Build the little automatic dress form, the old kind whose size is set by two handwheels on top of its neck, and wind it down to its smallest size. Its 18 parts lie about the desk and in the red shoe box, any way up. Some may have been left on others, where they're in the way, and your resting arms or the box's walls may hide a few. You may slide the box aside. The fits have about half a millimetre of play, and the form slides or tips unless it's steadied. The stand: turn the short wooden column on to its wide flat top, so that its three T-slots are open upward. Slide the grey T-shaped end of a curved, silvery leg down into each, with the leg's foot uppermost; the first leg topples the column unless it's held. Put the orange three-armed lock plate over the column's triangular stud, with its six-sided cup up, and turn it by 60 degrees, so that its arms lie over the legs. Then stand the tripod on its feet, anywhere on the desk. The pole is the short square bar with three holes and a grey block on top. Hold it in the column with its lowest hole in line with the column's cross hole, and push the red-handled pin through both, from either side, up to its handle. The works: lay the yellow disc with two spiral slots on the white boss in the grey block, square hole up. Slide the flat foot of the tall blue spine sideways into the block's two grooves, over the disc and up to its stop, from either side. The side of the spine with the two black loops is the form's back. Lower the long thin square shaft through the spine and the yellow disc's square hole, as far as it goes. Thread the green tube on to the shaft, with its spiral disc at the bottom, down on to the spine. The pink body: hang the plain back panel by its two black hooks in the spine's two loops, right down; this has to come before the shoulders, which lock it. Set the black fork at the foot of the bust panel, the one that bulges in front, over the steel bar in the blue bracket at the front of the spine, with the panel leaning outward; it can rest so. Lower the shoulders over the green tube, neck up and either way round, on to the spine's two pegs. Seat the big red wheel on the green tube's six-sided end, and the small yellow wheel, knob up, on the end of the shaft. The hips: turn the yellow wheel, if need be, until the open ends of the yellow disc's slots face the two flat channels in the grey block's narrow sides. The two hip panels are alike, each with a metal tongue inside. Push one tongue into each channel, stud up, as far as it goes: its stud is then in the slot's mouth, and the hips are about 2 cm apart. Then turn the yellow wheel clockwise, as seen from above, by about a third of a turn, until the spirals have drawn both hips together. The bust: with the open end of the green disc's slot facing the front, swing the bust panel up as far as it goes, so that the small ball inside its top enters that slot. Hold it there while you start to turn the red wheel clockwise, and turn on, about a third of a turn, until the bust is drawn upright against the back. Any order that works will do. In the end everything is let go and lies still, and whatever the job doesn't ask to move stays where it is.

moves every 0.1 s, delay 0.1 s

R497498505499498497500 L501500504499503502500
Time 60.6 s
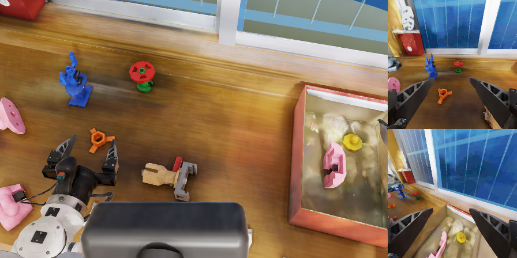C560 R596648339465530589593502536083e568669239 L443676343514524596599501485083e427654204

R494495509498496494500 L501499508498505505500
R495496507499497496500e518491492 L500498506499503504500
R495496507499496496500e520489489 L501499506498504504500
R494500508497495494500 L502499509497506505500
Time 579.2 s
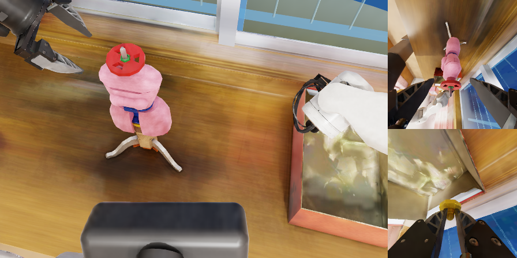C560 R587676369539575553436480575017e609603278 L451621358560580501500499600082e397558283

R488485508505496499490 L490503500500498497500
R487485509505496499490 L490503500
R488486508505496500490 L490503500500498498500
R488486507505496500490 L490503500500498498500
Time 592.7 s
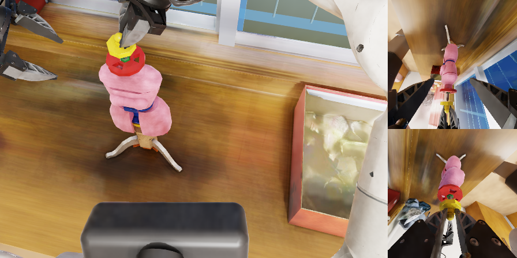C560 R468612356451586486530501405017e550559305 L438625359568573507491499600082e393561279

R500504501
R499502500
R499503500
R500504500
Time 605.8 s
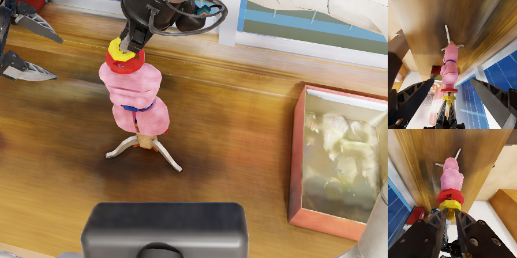C560 R468616358451587510479500402017e554549296 L438625359568573507491499600082e393561279

R500500497499519499490e494485483
R500499497500518500490e489483480
R502499499501518499490
R502500499500519499490
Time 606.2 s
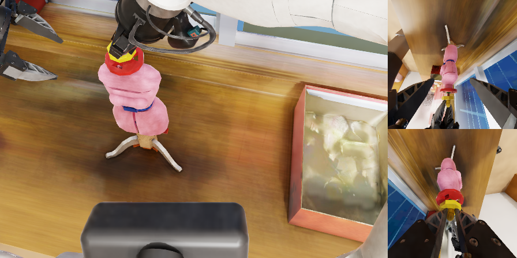C560 R468616357455587523453499412017e552544289 L438625359568573507491499600082e393561279

R501500499500519499490
R501499499501518498490
R501499499501518498490e473486476
R501499500501518499490e472488476
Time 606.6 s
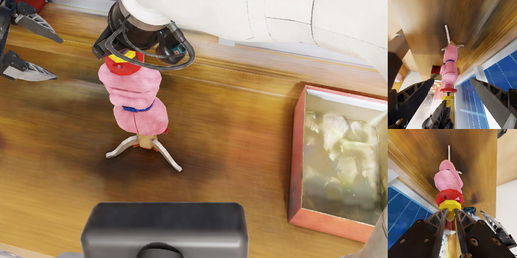C560 R468616357464587533430498429017e546539282 L438625359568573507491499600082e393561279

R502499501501514499490
R502499500501510499490
R501499500501509499490
R500499500501509499490
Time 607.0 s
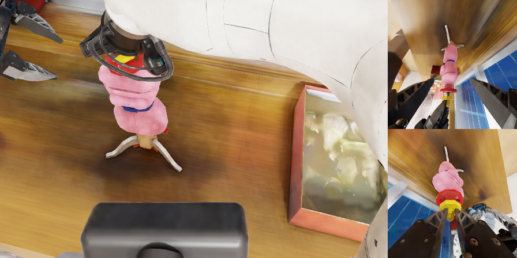C560 R468616357472587540417499444017e537536276 L438625359568573507491499600082e393561279

R500499500500509500490
R500499500500508500490
R500499501501508499490
R500499500501509499490
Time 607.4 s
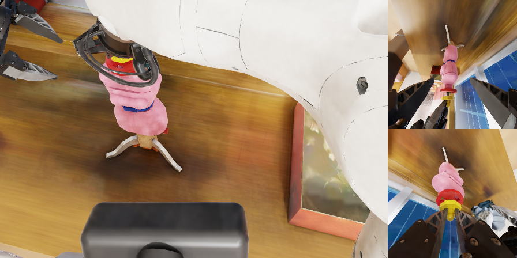C560 R468616357477587543410499455017e533536272 L438625359568573507491499600082e393561279

R500499500500509500490
R500500500500500500490
R500500500500500500490
hold
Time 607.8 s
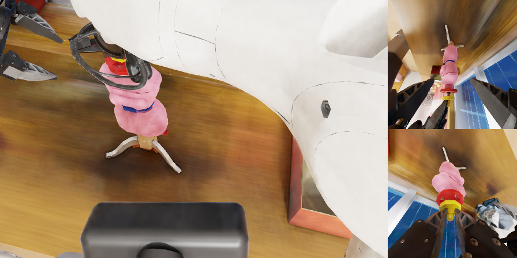C560 R468616358481587545408500462017e529536271 L438625359568573507491499600082e393561279

hold
hold
hold
R500500499500497500490
R500500499500494500490
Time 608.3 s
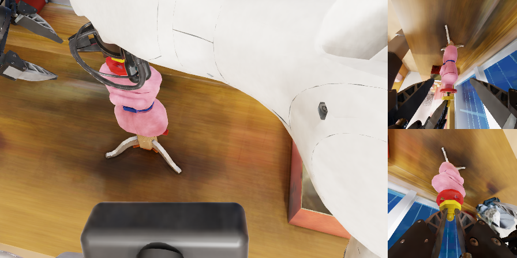C560 R468616357481587545407499463017e529536270 L438625359568573507491499600082e393561279

R499500500500496500522
R499500500500499500522
R499500500500499500517
hold
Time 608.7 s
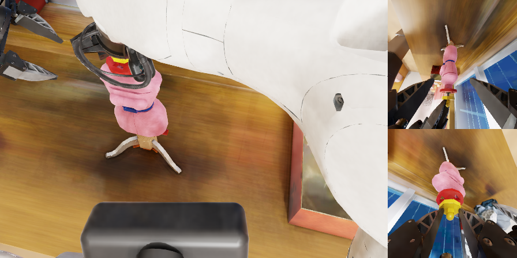C560 R468616357480587545409500459036e531536271 L438625359568573507491499600082e393561279

hold
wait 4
R500495499
R501490499
R506482499500498501500
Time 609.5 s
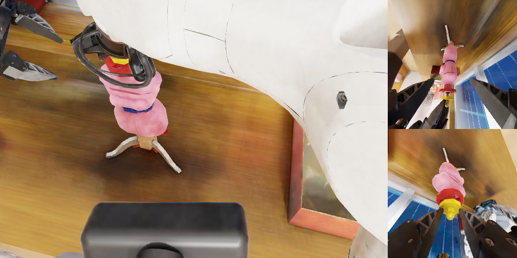C560 R468615357479587544409500458037e532536271 L438625359568573507491499600082e393561279

R511477498500494501500
R513484498501492500500
R513493498501492500500
R514499497499492500500e529502508
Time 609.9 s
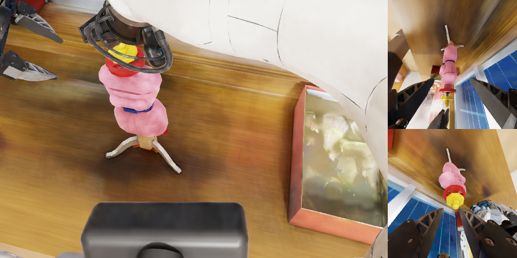C560 R472609356475587543414500450037e539535271 L438625359568573507491499600082e393561279

R514500497499492500500e530504510
R508501497499494501500
R508500497499494501500
R512500498500492500500
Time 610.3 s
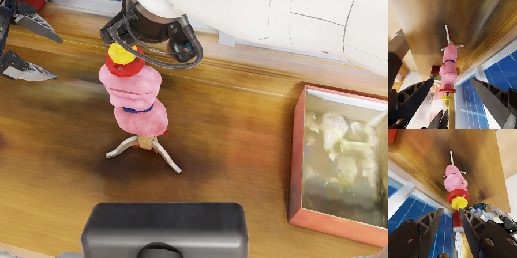C560 R477608356471587539419499441037e550536273 L438625359568573507491499600082e393561279

R514499498500491500500
R513500496499492500500
R509500498499495501500e510502499
R508500498499495501500e508501498
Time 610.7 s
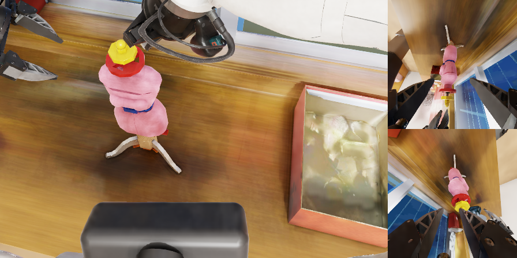C560 R482608355466587535427499432037e559538275 L438625359568573507491499600082e393561279

R511499499501494499500
R511499499500494500500
R509500498499494500500
R508500499500495500500e505500497
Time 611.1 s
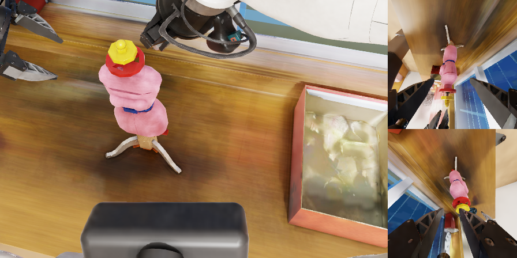C560 R487607354463587532433500426037e563539275 L438625359568573507491499600082e393561279

R507499499500495501500e500498494
R507499500500497500500
R506499500500498500500
R506499500501497500500
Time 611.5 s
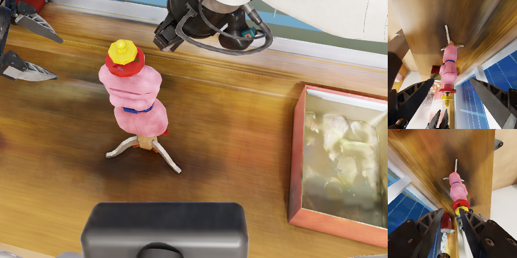C560 R489607354461587529438499421037e565539275 L438625359568573507491499600082e393561279

R506499500500497500500e497497494
R504500499500497500500e493495493
R506499501501498499500
R505499500500498500500
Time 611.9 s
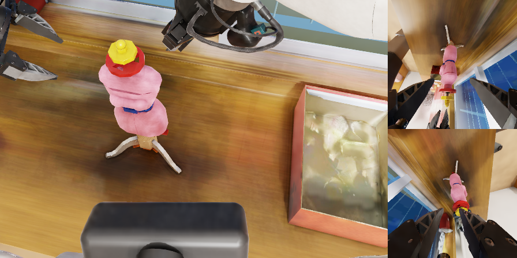C560 R491607353460587528442499419037e565539273 L438625359568573507491499600082e393561279

R505499500500498500500
R505500500500498500500e493496494
R504500500500498500500e491494492
R506499501501498499500
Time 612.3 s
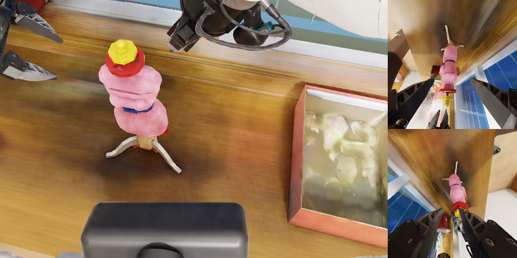C560 R493607353458587526445498417037e565539272 L438625359568573507491499600082e393561279

R505499501501498500500
R504498501500498500500
R504499500500498500500e495497496
R504500500500498500500e494496495
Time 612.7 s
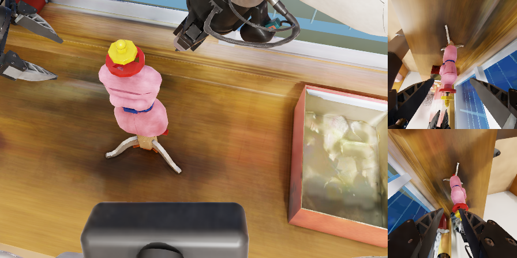C560 R494606353458587525448499415037e565538271 L438625359568573507491499600082e393561279

R504500500
R502499501
hold
hold
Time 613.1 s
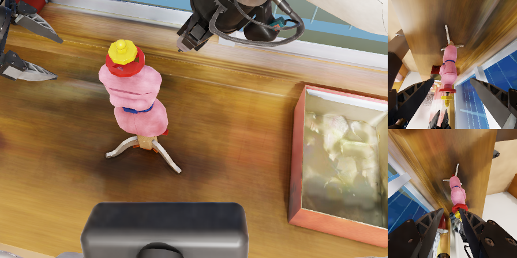C560 R495606353457587524449499414037e564538271 L438625359568573507491499600082e393561279

hold
hold
hold
hold
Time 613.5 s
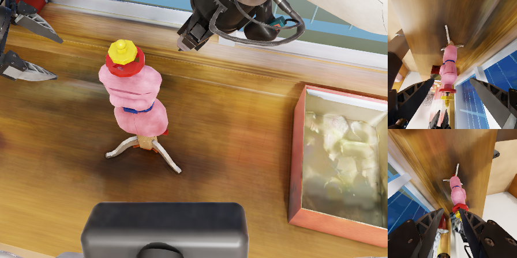C560 R495606353458587524449499414037e564538271 L438625359568573507491499600082e393561279

hold
hold
hold
hold
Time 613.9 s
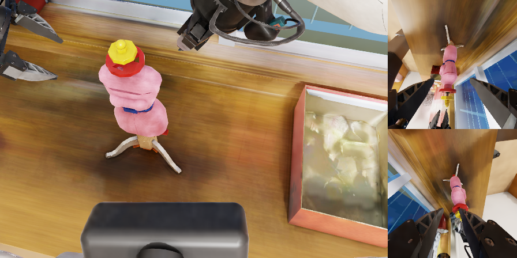C560 R495606353458587524449499414037e564537270 L438625359568573507491499600082e393561279

hold
hold
hold
hold
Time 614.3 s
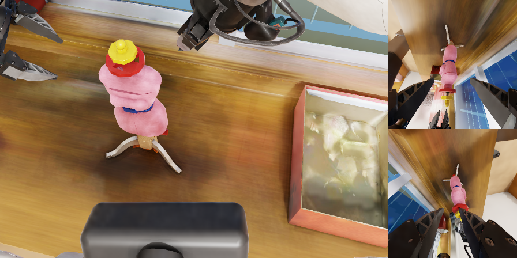C560 R495606353458587524449499414037e564537270 L438625359568573507491499600082e393561279

done
